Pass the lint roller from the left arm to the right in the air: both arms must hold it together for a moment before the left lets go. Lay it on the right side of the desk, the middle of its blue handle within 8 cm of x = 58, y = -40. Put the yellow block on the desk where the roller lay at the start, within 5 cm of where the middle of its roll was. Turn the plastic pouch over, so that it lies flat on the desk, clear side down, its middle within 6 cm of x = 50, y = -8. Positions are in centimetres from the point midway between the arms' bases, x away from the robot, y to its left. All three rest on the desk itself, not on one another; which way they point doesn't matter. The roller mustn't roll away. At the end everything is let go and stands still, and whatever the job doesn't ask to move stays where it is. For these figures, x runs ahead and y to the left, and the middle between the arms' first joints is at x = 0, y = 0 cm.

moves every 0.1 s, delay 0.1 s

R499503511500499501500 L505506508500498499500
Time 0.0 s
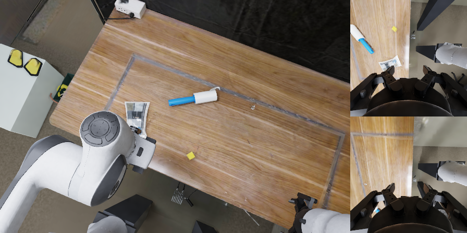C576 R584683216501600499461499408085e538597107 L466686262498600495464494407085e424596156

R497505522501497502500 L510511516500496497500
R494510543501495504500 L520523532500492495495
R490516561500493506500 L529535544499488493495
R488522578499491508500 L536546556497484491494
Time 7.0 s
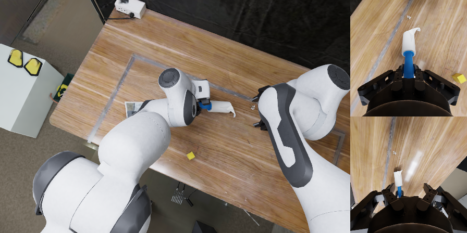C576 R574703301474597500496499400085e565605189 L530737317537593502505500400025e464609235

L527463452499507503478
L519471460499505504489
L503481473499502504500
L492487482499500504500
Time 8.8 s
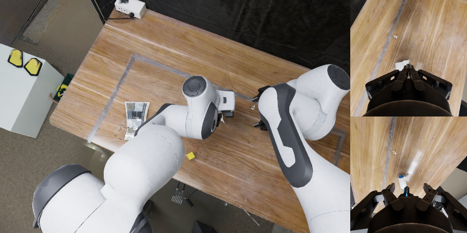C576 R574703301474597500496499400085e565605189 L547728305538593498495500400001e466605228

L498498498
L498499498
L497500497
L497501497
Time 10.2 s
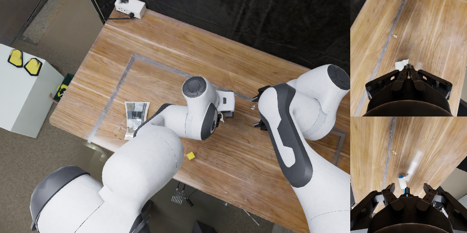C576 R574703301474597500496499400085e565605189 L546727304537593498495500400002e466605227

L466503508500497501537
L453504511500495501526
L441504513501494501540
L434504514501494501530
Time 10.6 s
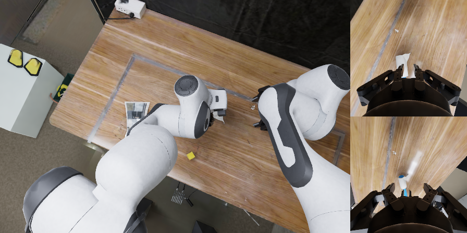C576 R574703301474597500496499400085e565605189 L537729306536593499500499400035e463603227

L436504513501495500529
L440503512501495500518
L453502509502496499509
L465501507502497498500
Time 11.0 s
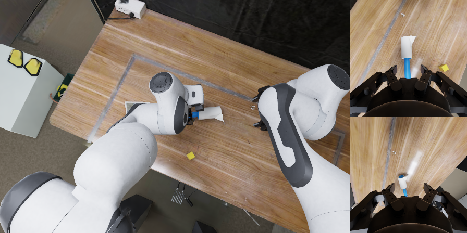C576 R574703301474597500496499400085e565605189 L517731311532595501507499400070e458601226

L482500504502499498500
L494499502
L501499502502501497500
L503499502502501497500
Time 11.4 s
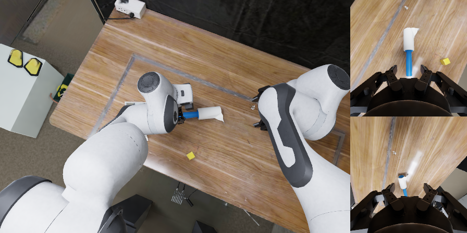C576 R574703301474597500496499400085e565605189 L509731311532595502510499401070e455600226

L503499502502501497500
L503499502502501498500
L502500501
L502500501
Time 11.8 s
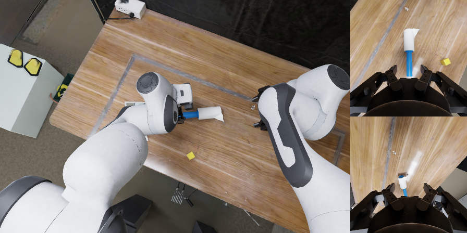C576 R574703301474597500496499400085e565605189 L510731312533594503510500400070e455600226

hold
hold
hold
hold
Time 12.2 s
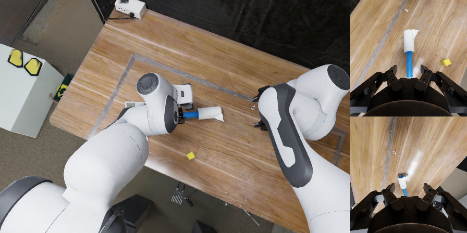C576 R574703301474597500496499400085e565605189 L510731312534594504509501400070e456600225

hold
hold
hold
hold
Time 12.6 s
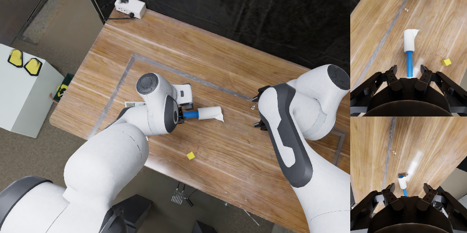C576 R574703301474597500496499400085e565605189 L510731312534594504509501400070e456600226

hold
L501507500
L501514499
L501527499
L502539500
L504549501
L506554502
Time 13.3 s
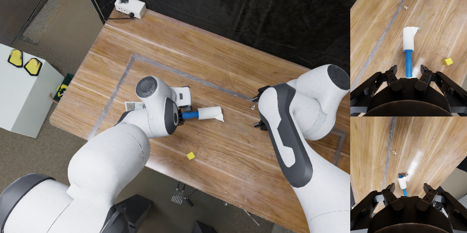C576 R574703301474597500496499400085e565605189 L509735311534594504509501400070e457601227

L506549503
L507542506
L507530510
L508521512
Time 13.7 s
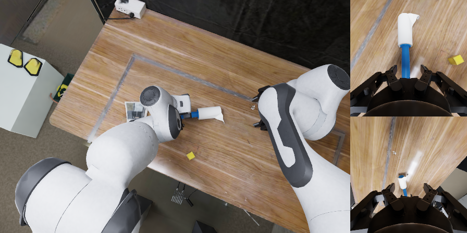C576 R574703301474597500496499400085e565605189 L509748308532595504509501400070e460606233

L508513512499499497500
L508509511499499497500
L507507510500499497460
L507507509500499498460
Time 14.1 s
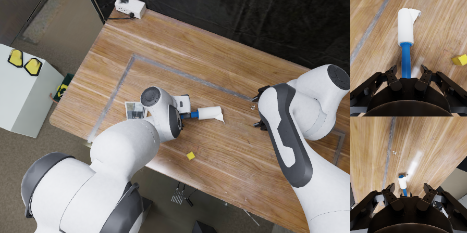C576 R574703301474597500496499400085e565605189 L509751309532595504509501400069e460608236

L507507509500499498460
L507507508499500498460
L506507508499500498461
L505506506499500499472
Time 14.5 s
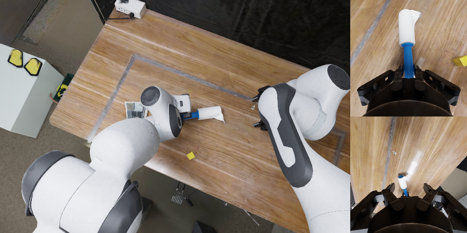C576 R574703301474597500496499400085e565605189 L510751310533594504510501400028e460609237

L505505503499500499472
L505503499499500500472
L505502497
L504500497
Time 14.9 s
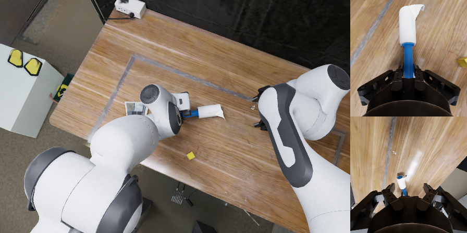C576 R574703301474597500496499400085e565605189 L510752312534594504510500401028e460610239

L503500497
L501500497
L500494498
L500488498
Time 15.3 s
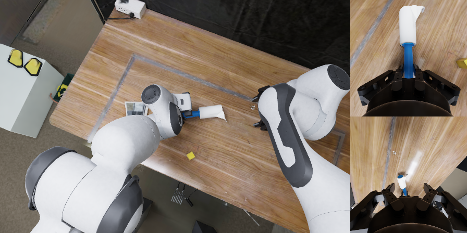C576 R574703301474597500496499400085e565605189 L511752312534594504510500400028e460611239

L506477496500501501490
L511466495
L522455492500502501490
L529446489500504501490
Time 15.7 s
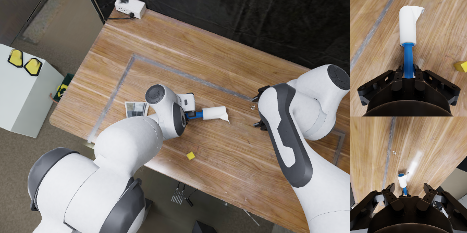C576 R574703301474597500496499400085e565605189 L516750310535594502508500400028e462610237

L537442485501505501490
L541442483501505501490
L539447483501505502490
L536452484501505502490
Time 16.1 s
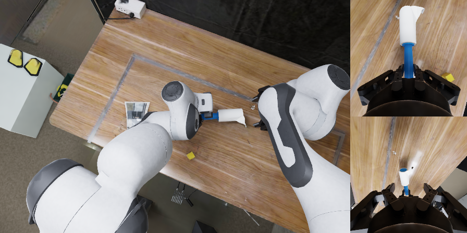C576 R574703301474597500496499400085e565605189 L532738306536593500501500400028e464606231

L525460489500504502490
L516466493500502502490
L501475499
L491482502
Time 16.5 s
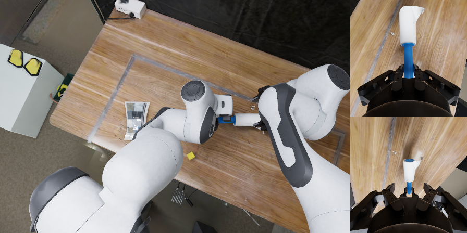C576 R574703301474597500496499400085e565605189 L545729301536593498495499400028e466604227

L486486503501499503490
L484487503501498503490
L485487502501498502490
L486487501501498502490
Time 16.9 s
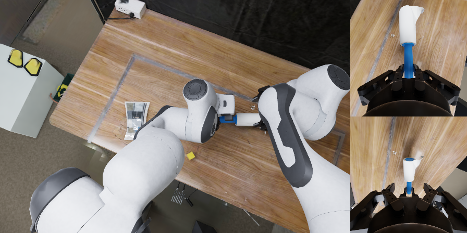C576 R574703301474597500496499400085e565605189 L545728302536593498495499400028e466604226

L488487500
L491490497
L493494495
L496499495
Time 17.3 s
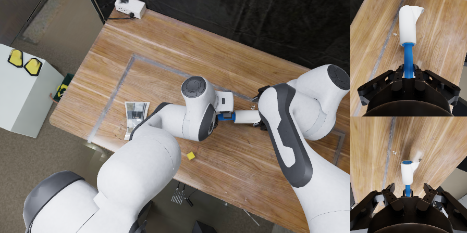C576 R574703301474597500496499400085e565605189 L543725303535594499496500400028e465603225

L498502496
L500503499
L501503501
L501501503
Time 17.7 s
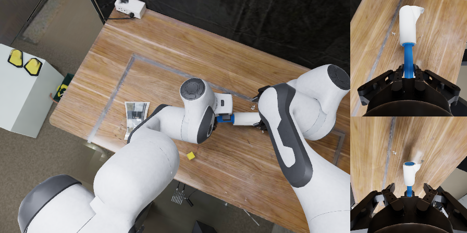C576 R574703301474597500496499400085e565605189 L542725301534594498496500400028e464602223

L501501504
L502501504
L502501503
L502501503
L502501503
L502501502
L502501502
L502501501
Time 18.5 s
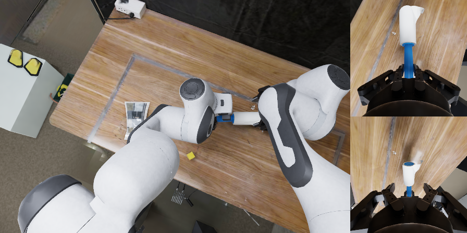C576 R574703301474597500496499400085e565606189 L541725302534594499496500400028e464602223

L502502501
R498507500 L502502501
R497514500 L502502501
R494526500 L502502501
R491537499 L502502501
R489543498 L501501501
R488544498 L501501502
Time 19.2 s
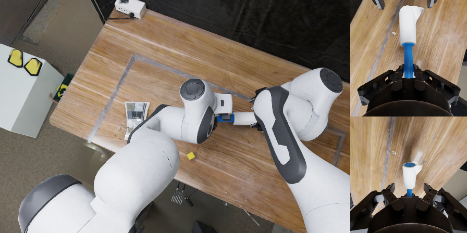C576 R573710301475597501496499400085e565607191 L542725302534594499496500400028e464602223

R489538498 L501500502
R489530499
R491520499
R493512499
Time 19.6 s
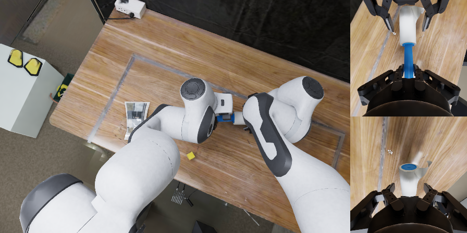C576 R570723301475597500495499400085e565610195 L542725302534594499496500400028e464602224

R494504499
R495500499
R496498499502498501460
R496498498501498501460
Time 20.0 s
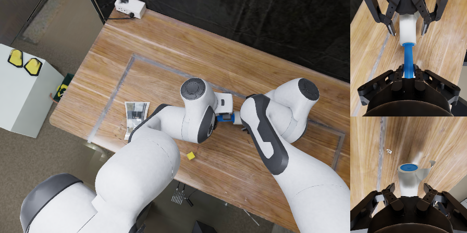C576 R570725301475597500495499400084e565612196 L542725302534594499496500400028e464602224

R496498498501498501460
R496498497501498501460
R497498497501499501460
R497498497501499501460
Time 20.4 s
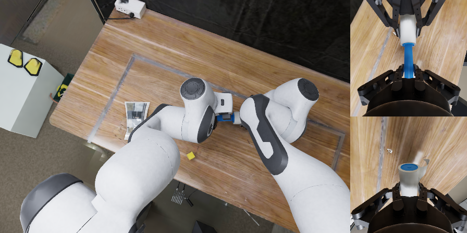C576 R569726301475597500496499400047e565612196 L542725302534594499497501400028e464602224

R498498497500500501460 L500499498
R498497497500500501460 L501499498
R498497497 L501499498
R498497497 L501499498
R498497498
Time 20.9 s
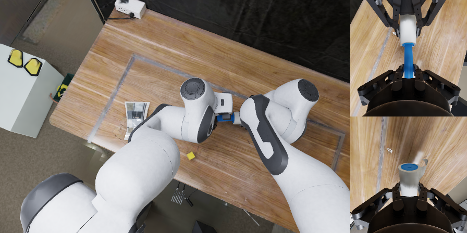C576 R569726301475597501497500400047e565611196 L542725302534594499497500400028e464602224

R498498498
R498498499
R497498499
R497498500
R498498500
R498498500
R498498499
R498499499
R498499499
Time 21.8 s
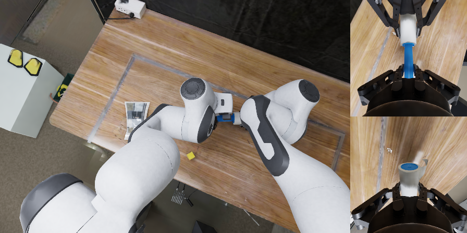C576 R569725301475597501497500400046e565611195 L542725302534594499496500400028e464602224

R498500499 L500500500500500500527
L500500499500500500527
L500500499500500500527
L500500500500500500519
